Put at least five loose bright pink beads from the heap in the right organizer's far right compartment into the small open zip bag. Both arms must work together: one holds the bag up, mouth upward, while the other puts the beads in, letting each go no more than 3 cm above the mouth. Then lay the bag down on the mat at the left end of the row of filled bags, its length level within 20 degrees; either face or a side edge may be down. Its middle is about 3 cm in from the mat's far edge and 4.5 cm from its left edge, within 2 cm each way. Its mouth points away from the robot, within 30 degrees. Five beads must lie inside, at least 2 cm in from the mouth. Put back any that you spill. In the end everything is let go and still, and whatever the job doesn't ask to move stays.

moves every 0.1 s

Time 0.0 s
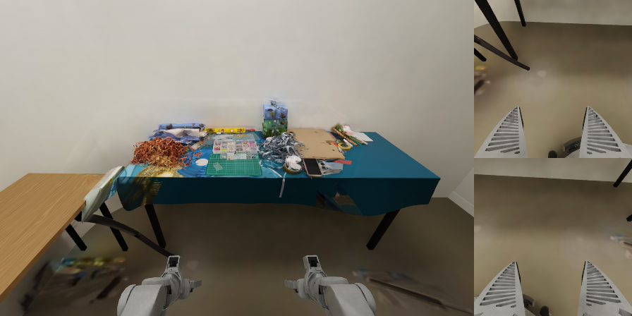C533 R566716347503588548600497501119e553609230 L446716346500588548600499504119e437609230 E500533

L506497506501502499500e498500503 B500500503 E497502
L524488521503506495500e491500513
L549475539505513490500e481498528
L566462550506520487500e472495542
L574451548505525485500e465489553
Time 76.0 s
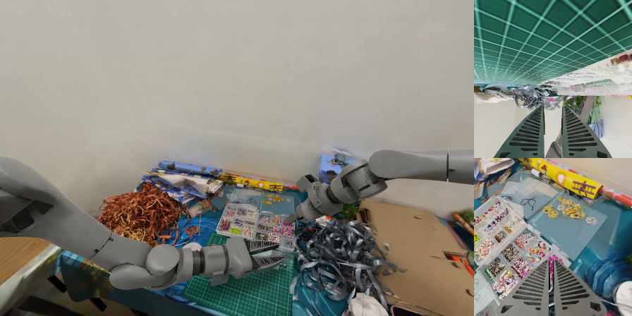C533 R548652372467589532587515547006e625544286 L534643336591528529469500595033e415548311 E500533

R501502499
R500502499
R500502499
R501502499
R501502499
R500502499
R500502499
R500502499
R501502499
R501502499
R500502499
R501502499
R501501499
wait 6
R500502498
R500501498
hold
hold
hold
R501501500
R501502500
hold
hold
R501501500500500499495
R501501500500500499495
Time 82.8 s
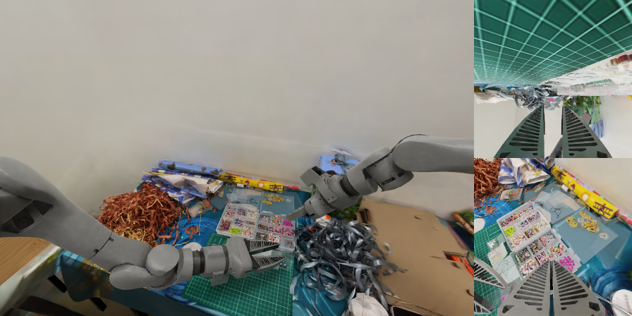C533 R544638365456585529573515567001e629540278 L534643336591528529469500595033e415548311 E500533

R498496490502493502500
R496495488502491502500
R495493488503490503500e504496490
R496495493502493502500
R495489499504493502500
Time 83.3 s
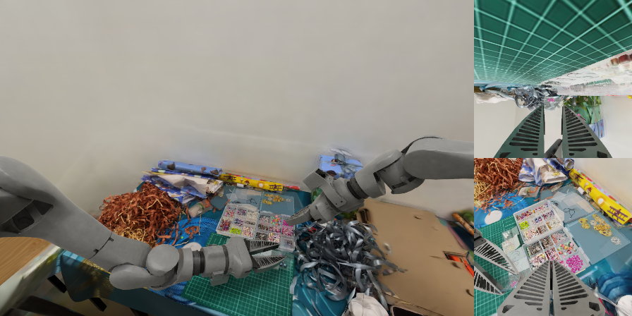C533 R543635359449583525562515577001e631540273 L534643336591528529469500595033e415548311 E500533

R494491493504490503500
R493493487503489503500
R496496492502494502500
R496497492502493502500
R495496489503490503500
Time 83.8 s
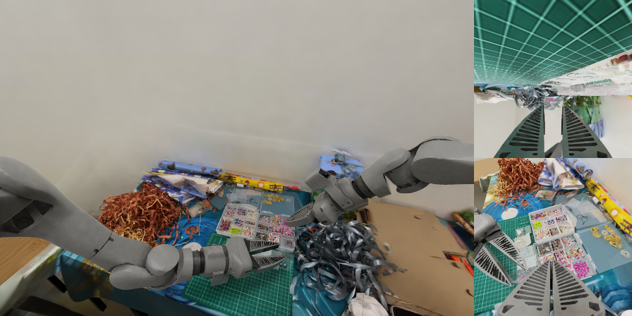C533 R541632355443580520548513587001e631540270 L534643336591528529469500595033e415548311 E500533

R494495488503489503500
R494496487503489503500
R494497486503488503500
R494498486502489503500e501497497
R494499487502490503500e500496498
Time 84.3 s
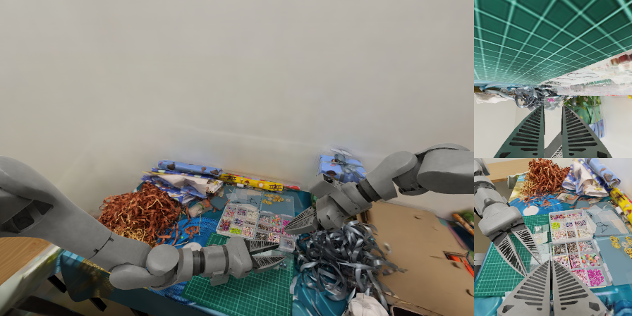C533 R538631347436576511529511595001e632541267 L534643336591528529469500595033e415548311 E500533

R494492495505490503500
R495494493504491503500
R496498491502492502500
R497500491502493502500
R497502490501493502500
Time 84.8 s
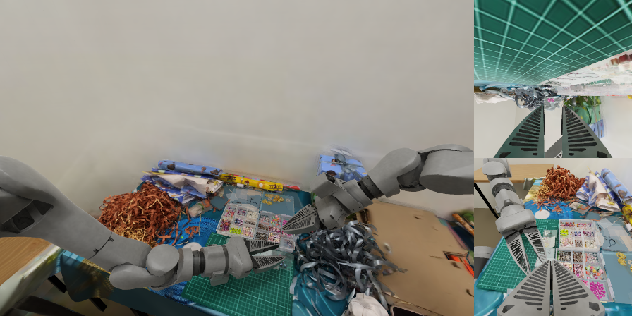C533 R536628344432573506515506599001e632540267 L534643336591528529469500595033e415548311 E500533

R497502490501494502500e500495504
R497503491501494501500e500493504
R497494501504494501500
R497497498502495501500
R498500496501496501500
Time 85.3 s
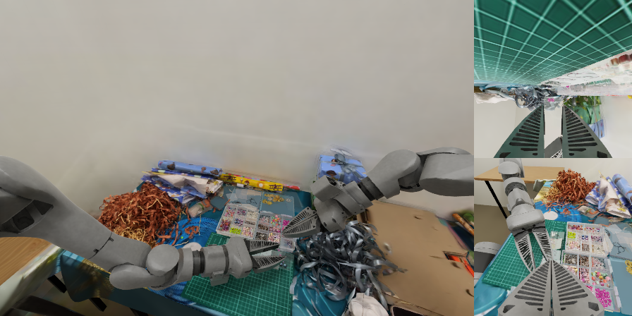C533 R535628341430572501506504600000e632538268 L534643336591528529469500595033e415548311 E500533

R498501495501496501500
R498502494501497501500
R498502494500497501500e500492505
R498502494500497501500e499490506
R498495503503497501500
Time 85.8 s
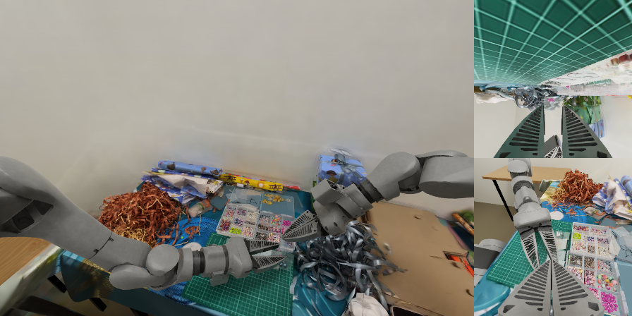C533 R534629339429571498501503600000e632536269 L534643336591528529469500595033e415548311 E500533

R497497500502497501500
R498500497
R499501496500497500500
R499502495500497500500e499492506
R499502496501497501500e499490506
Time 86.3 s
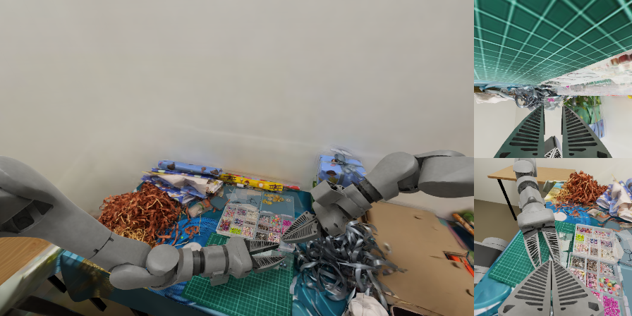C533 R534629337429571496496503600000e631535271 L534643336591528529469500595033e415548311 E500533

R498497500502497501500
R498497500501497501500
R498500497
R498501496500498501500
R498501496e499492505
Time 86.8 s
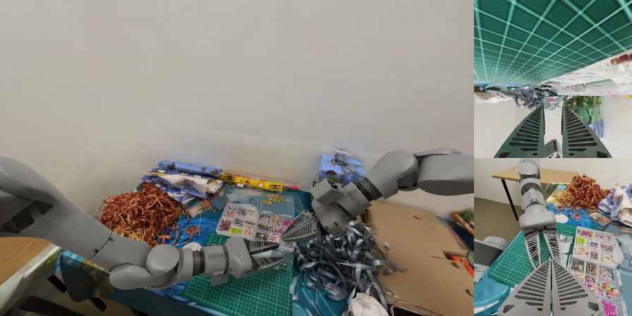C533 R533628336429570494493501600000e631533273 L534643336591528529469500595033e415548311 E500533

R499501497e499492505
R499497502
R499499501
hold
hold
L490501505e495497498
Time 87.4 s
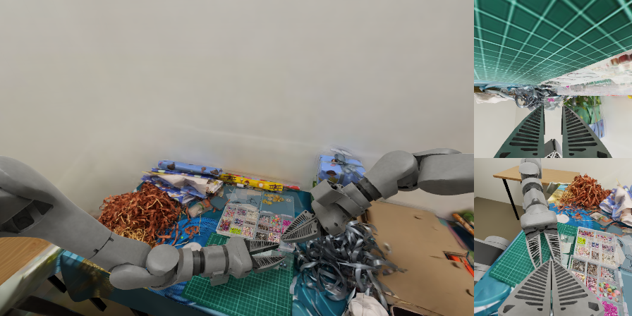C533 R533628337429570494492501600000e631531274 L534643336591528529470500595033e413548310 E500533

L464500513e483491492
L435497523499500501500e469484484
L419490526e462480477
L422484523502498500500e465482476
L446486515502498499500e476489482
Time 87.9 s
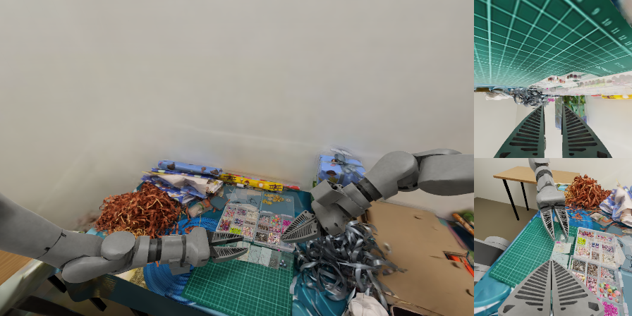C533 R533628337428570494492501600000e631531274 L504640342592529528471501596033e401542303 E500533

L476491510e489495491
L493497504
L498499502
hold
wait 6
R500502499502497498500e499498504
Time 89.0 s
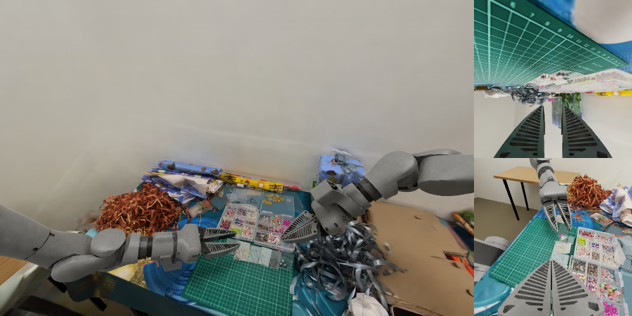C533 R533628336429570494492501600000e630530275 L500639343592528529470501595033e399541301 E500533

R502509496504490493500e496492514
R504516494508481487500e490485528
R506522495511472482500e482479540
R508525497514465479500e474475549
R507525500515461477500e465474552
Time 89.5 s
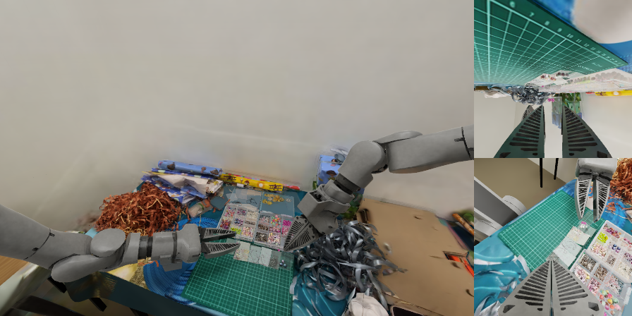C533 R537638335456588484450491586000e622522290 L500639343592528529470501595033e399541301 E500533

R503522506516458478500e458476552
R498519510515458480500e452479548
R494515512514460482500e451483542
R489511513512465485500e454488533
R487508510509473489500e462492524
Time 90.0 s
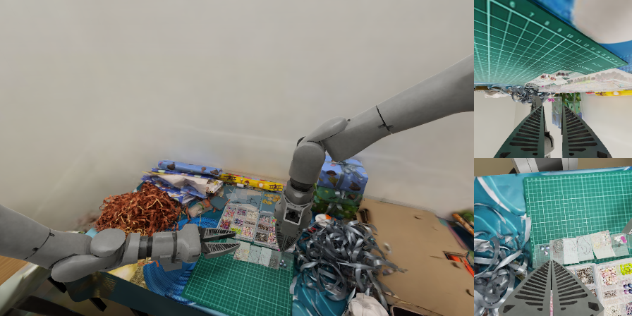C533 R536646340495600492407498536000e602514310 L500639343592528529470501595033e399541301 E500533

R490505506506483494500e476496514
R494501503503492498500e490498505
R496499501
R497499501
R498499501
R498499501
R498499501
R498499501
R498499502
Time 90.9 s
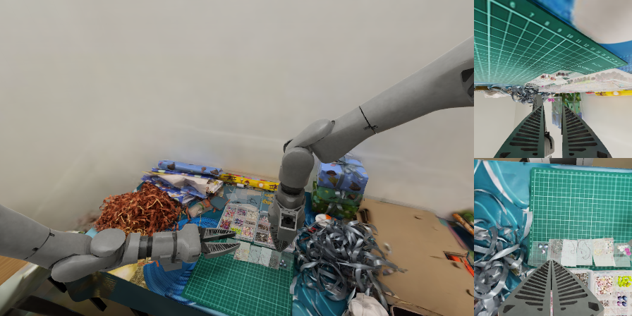C533 R534647341499600495403500525000e596513313 L500639343592528529470501595033e399541301 E500533

R498498502
hold
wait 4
R500502501500500500518
R500504501500500500518
R500505501500500500512
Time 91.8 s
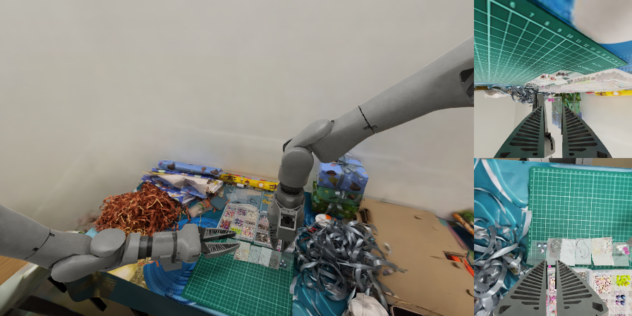C533 R534648341499600495403500525016e596513313 L500639343592528529470501595033e399541301 E500533

R500506499
R500506500
R501505500
R501504500
R501504500
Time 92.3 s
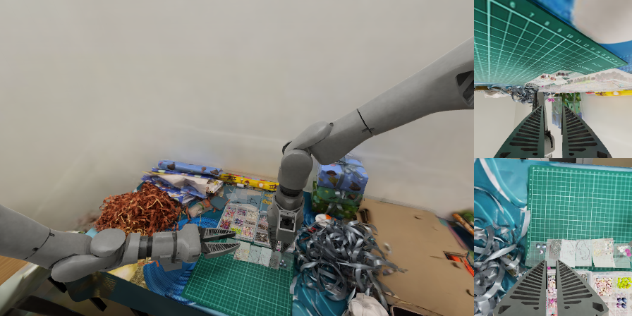C533 R533649341499600495403500525017e596514313 L500639343592528529470501595033e399541301 E500533

R501505501
R502505501
R502505501
R502505500
R502505500
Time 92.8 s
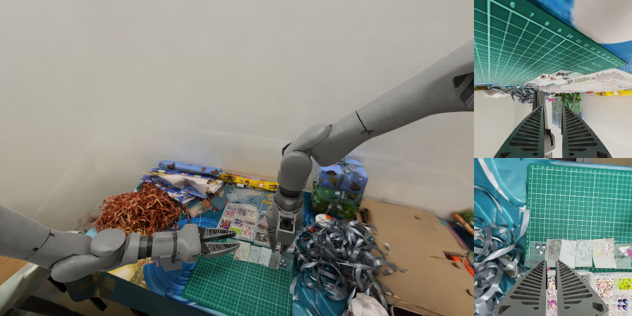C533 R533650341498600495403500524017e596515313 L500639343592528529470501595033e399541301 E500533

R502506500
R502506500
R503505500
R503505501
R503505501
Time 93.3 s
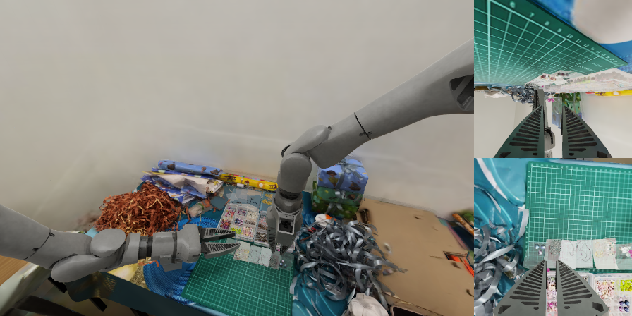C533 R533651341498600495403500524017e595516314 L500639343592528529470501595033e399541301 E500533

R503504500
R503503500
R502503500
R502503500
R503503500
R503502500
R502502500
R502502500
R503502500
R503502500
R502502500
R502502500
R503502500
R504503501500501499495
R505503501501501499495
R505503501
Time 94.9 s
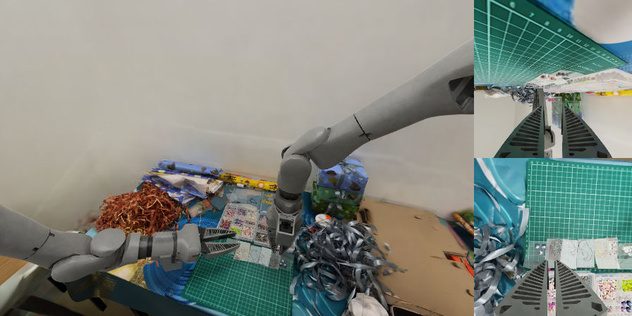C533 R533652341499600496403500525012e595516314 L500639343592528529470501595033e399541301 E500533

R505503500
R505502502501501499500
R505502502
R505502503502500499500
R505501503
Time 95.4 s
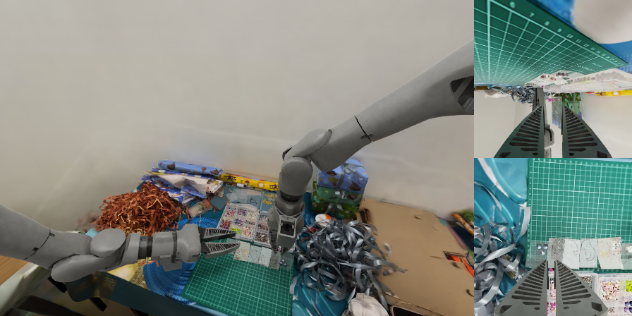C533 R534653342500600497403500524012e596516314 L500639343592528529470501595033e399541301 E500533

R504502502
R503503503
R503503503
R503504502
R503504501
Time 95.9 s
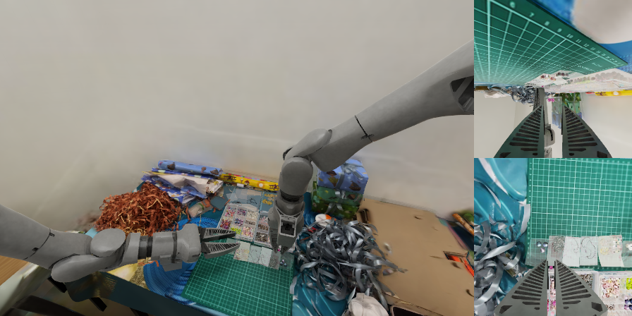C533 R535653343500600498403500525012e596516314 L500639343592528529470501595033e399541301 E500533

R503503500
R503503499
R503503499
R502503499
R502502499
R502502499
R502502499
R502502499
R502502499
R502502499
R502502499
R502502499
R501501500
hold
hold
R501501499
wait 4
R501502499
R500502500
R500503500
R500504500
R500504499
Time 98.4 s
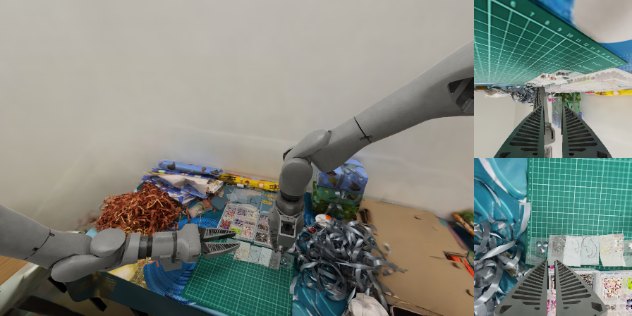C533 R535654343500600498403501525012e595516314 L500639343592528529470501595033e399541301 E500533

R500503499
R500503500
R500503500
R500503499
R500503499
R500503500
R499503499
R499504499
R499503500
R499504500
R499503500
R499503500
R499503499
R499500499
R499497499
R499497499
R499498500
hold
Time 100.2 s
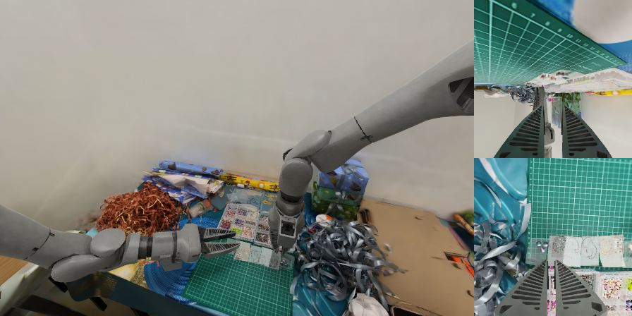C533 R535653343500600498403501525012e596516314 L500639344592528529470501595033e399541301 E500533

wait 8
R499500500500500500495
R499500500500500500495
R499500501
R499499501
hold
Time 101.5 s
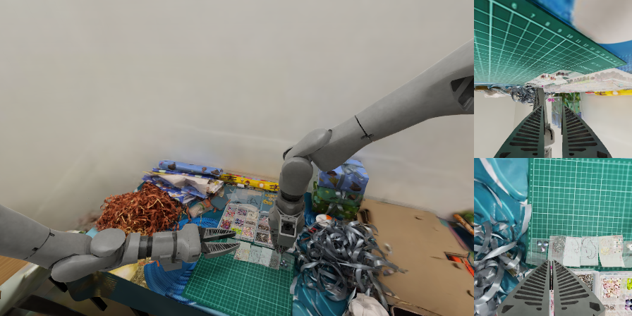C533 R535653343500600498403501525003e596515314 L500639343592528529470501595033e399541301 E500533

hold
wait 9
R500502502500500500506
R500503502500500500506
R500503502
R500503500
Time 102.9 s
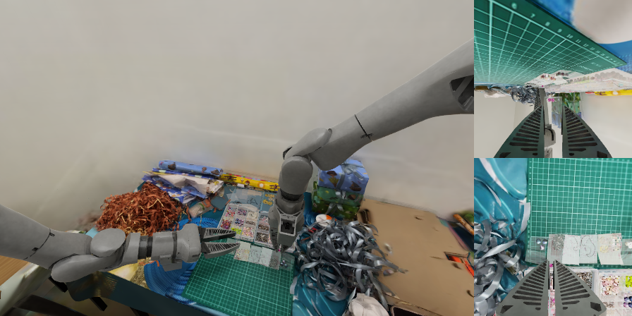C533 R535653344500600499403501525007e596515314 L500639343592528529470501595033e399541301 E500533

R500504499
R500504499
R500505500
R500504500
R500504499
R500503499
R500503500
R500503500
R500503499
R500503499
R500503499
R500503500
R500503500
R500502500
hold
R500502499
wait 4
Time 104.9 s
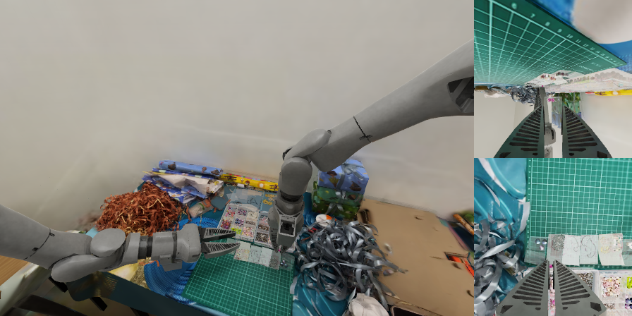C533 R535654344500600499403500525008e595516314 L500639343592528529470501595033e399541301 E500533

R500502499
R501502499
R501503499
R501503499
R501503499
R501503500
R502504500
R502503501
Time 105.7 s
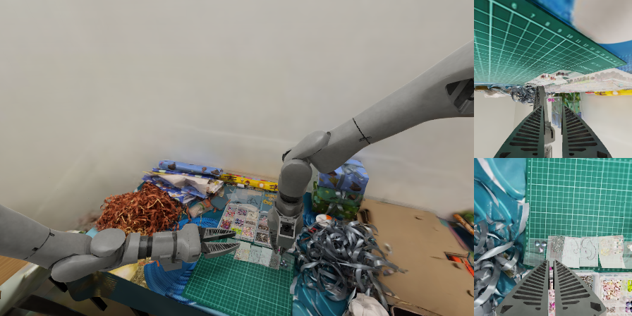C533 R535654343500600498403500524008e595516314 L500639343592528529470501595033e399541301 E500533

R502502501
R502502501
R502502501
R502502501
R502502501
R502502501
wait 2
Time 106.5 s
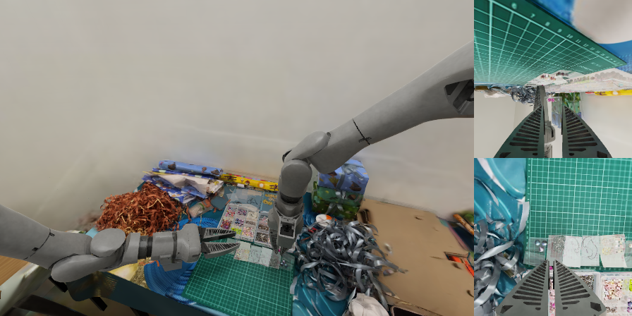C533 R535655343500600498403501525008e595517314 L500639343592528529470501595033e399541301 E500533

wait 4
R500502500
R500502500
R500502500500500500495
R500501500500500500495
R501501500500500500495
R501501500500500500495
R501501500500500500495
R501499499499501500505
R501496499
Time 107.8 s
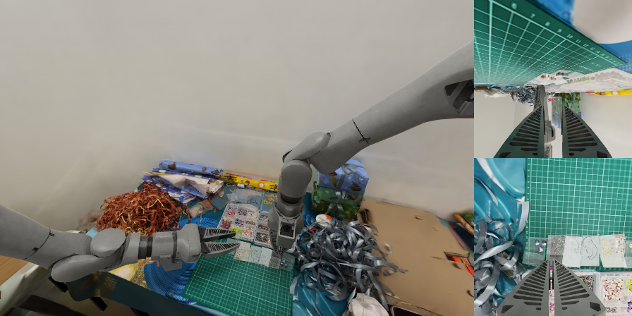C533 R535655343500600498403500525005e595517314 L500639343592528529470501595033e399541301 E500533

R500490499
R499485498
R498483498
R497483499
R497482499
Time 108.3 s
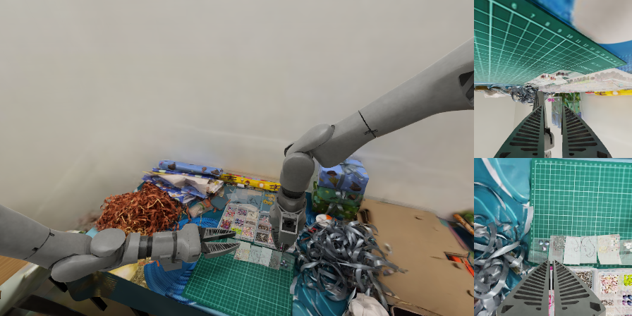C533 R536649342501600498403501526005e596513313 L500639343592528529470501595033e399541301 E500533

R496482499
R496486500
R497492500
R497496500
R497497499
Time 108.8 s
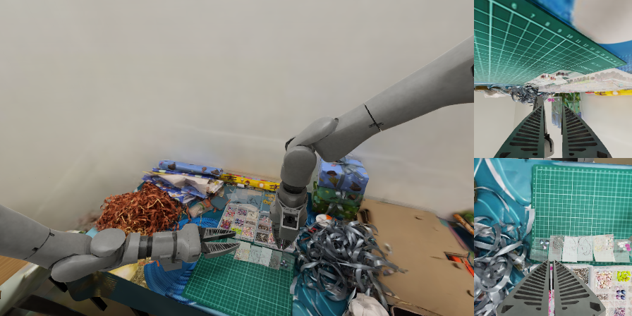C533 R536646342500600498403501526005e597511312 L500639343592528529470501595033e399541301 E500533

R497498499
R497498500
R497498500
R497498500
R497498500
R497498500
R497498500
R498498500
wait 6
R500495499499503502500
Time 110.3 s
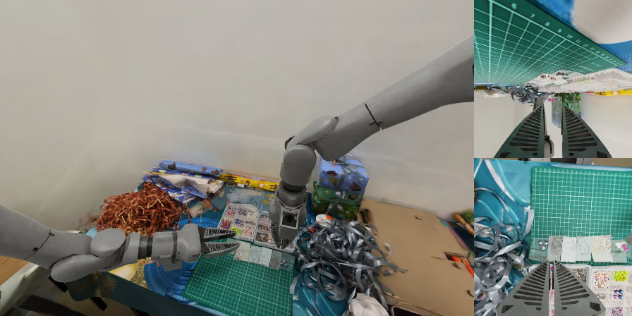C533 R535645342500600498404500526005e598510311 L500639343592528529470501595033e399541300 E500533

R499489498497507504500
R500486499496508505500
R501487501497508504500 Le493502494
R501486501497509505500 L502501500e493503493
R501486501496511506500 L503505496
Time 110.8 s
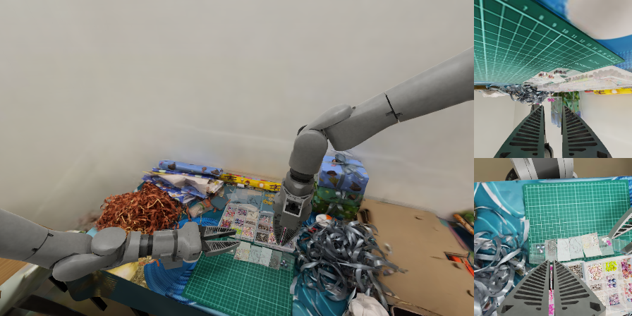C533 R534637341490599492408494540005e604510307 L500638344592528529469500595033e397541299 E500533

R501486500495511506500 L505505495
R502488500494512506500 L509503496
R502489500494513506500 L514503496
R503492500495511505500 L514503495
R503495500496509504500 L514503495
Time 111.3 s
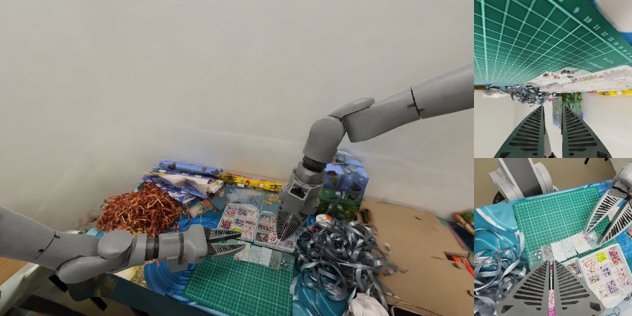C533 R533631340478596486419490557005e610511302 L505639343591528529469501595033e399542300 E500533

R503497499496509504500 L515504495
R503497499496510505500 L516503495
R503497500497509504500 L515504494
R502499500497508504500 L515503495
R502500500496508504500 L515504494
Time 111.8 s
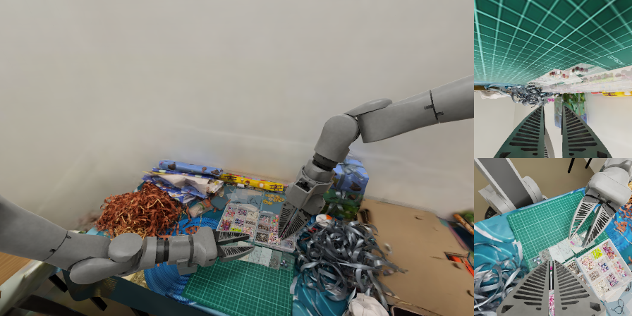C533 R533628339468593484429487569005e615513298 L512640341591528529469501595033e401543302 E500533

R503501500496508504500 L516504494
R503502498496508503500 L516504494
R502503497497506502500 L512503495
R502504498497507502500 L512503495
R502504499496508503500 L514503495
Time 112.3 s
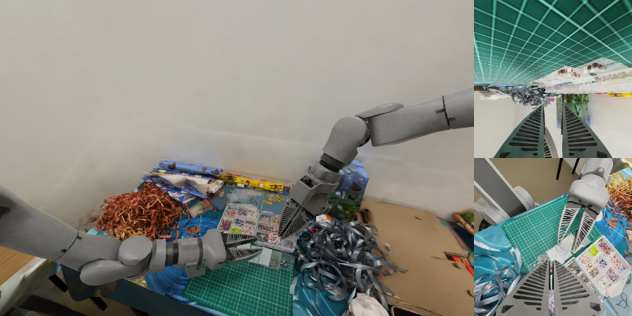C533 R533627339460590483438487577005e618516295 L518641340591528529469501595033e404545304 E500533

R503504499496508504500 L517503494
R503505499496508504500 L516503494
R502504498497506503500 L512503495
R502504498497506503500 L511503495
R502504498496507503500 L511503496
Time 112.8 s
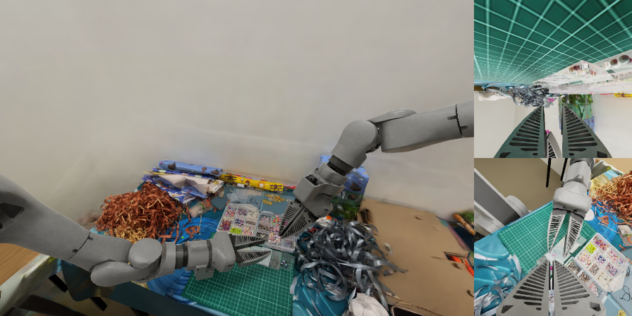C533 R533627339453587484448488584005e621518291 L524641339591528529469501595033e407546306 E500533

R502505498496507503500 L512503495
R503505498497506502500 L511503496
R503505498497506502500 L510503496
R502505498497506502500 L509502496
R503505499498504501500 L506502497
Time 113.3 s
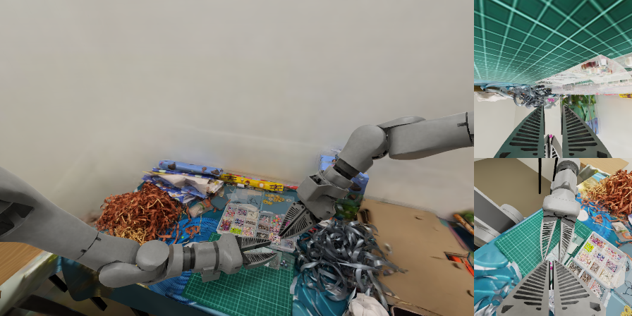C533 R533627338447583485456489589005e624521288 L528642338591528529469501595033e409547308 E500533

R503505498498504501500 L505502497
R502505498497505501500 L506502498
R502504498497505502500 L506502497
R503504499497505502500 L506502497
R503505498497504501500 L506502497
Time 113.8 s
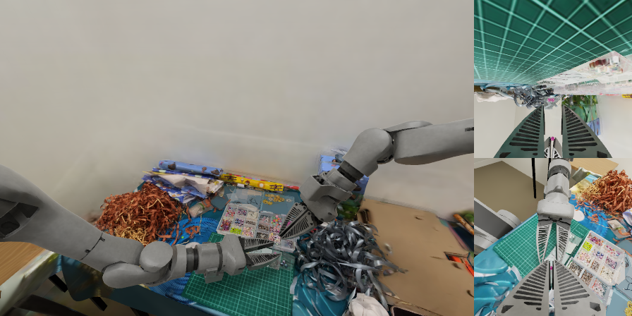C533 R533627338443581486463490592005e625522286 L530642337591528529469501595033e410548308 E500533

R502505498498504501500 L505502498
R502506498498504501500 L505502498
R502505498498504501500 L504502498
R503504499498503501500 L504502498
R503504499498503501500 L503502498
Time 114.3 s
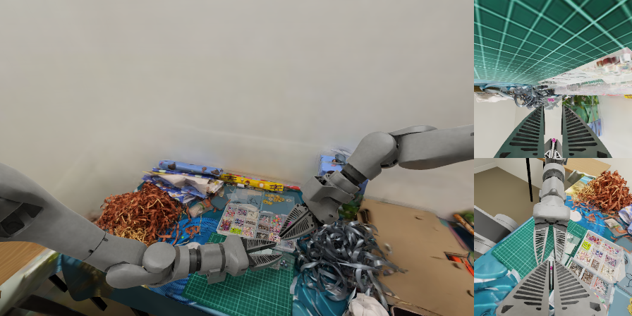C533 R533627338440579487468491594005e626524284 L532642337591528529470501595033e411548309 E500533

R502504498497504501500 L504501498
R502505497497505502500 L504501498
R503506497496506502500 L504501498
R502505497496507503500 L503502498
R503505497496507502500 L503502498
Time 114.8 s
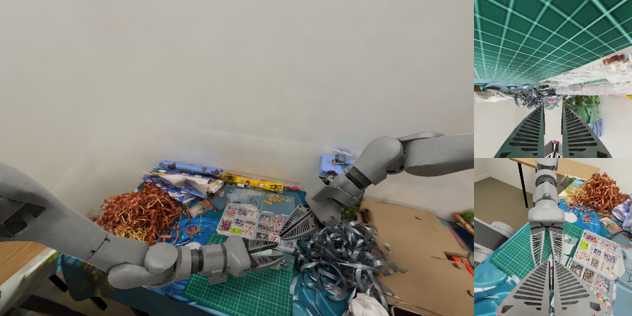C533 R533627338436576489476494597005e628526281 L533643336592528529470501595033e412549309 E500533

R503505497497506502500 L503502498
R502504498496509504500 L503502499
R502504498494512506500 L502501499
R502504498494511505500
R502504499497506502500
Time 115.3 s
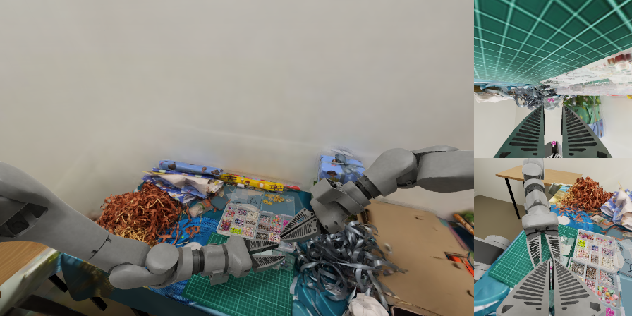C533 R533627337429570494491499600005e630530275 L534643336592528529470501595033e413549309 E500533

R502504498
R502504499
R503505499
R503505499
R503505499
R503505499
R503505499
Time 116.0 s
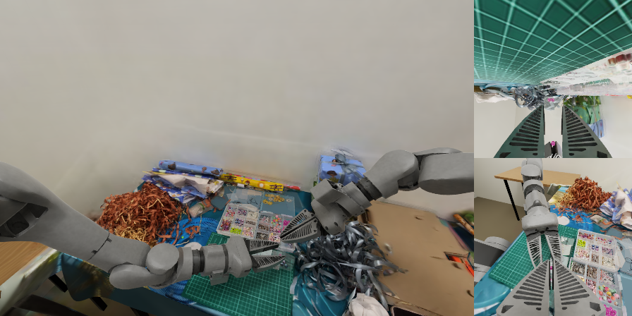C533 R533627337428569494492500600005e631530274 L534643336592528529470501595033e413549309 E500533

R502504500
R501503500
R501502500
R501502500
R501502500
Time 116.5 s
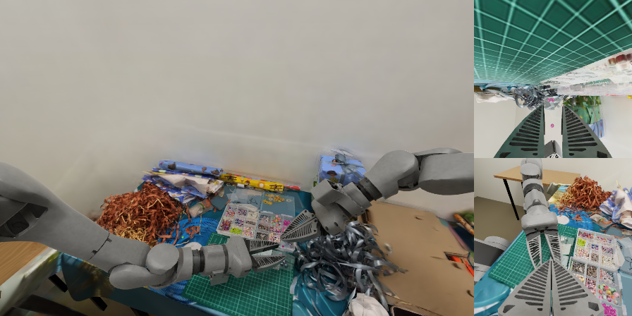C533 R533627337428570494492500600000e631530274 L534643336592528529470501595033e413549309 E500533

R501502500499500500505
R501502499
hold
hold
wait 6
R499500501500500500514
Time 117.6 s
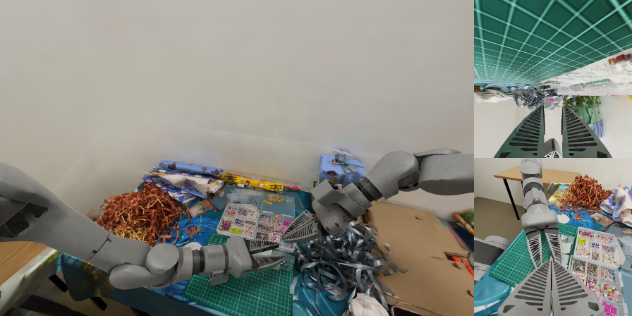C533 R533628337429570494492501600002e631530274 L534643336592528529470501595033e413549309 E500533

R499500501500500500509
R499500500500500500506
hold
hold
R501501502
R501501502
R501501502
R501501502
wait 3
R505506508501501499500e499500505
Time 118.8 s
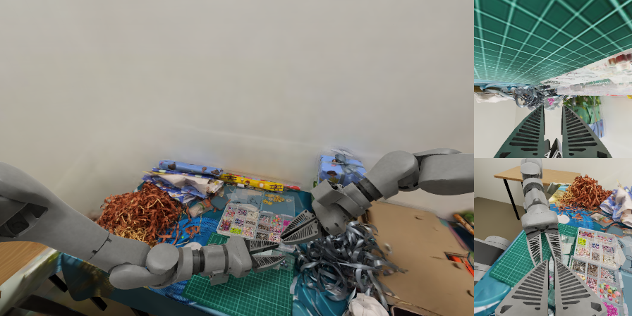C533 R534628337429570494492500600009e630530275 L534643336592528529470501595033e413549309 E500533

R518518528503502495500e495501516
R530531550504503492500e489504530
R532541562506503490500e483510539
R525543561506503491500e480516540
R513537550505501494500e480518534
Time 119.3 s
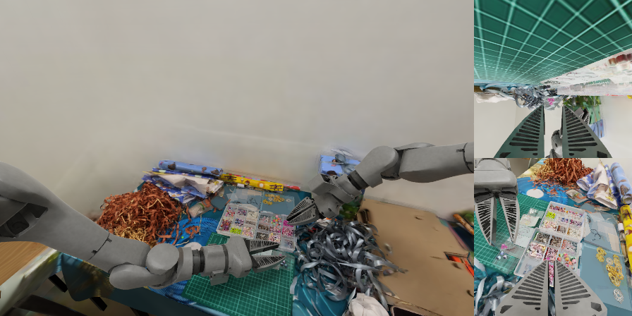C533 R546642365438578507498490599009e624533288 L534643336592528529470501595033e412549309 E500533

R505526530503500497500e485515523
R500514510e493508510
R499505501
hold
hold
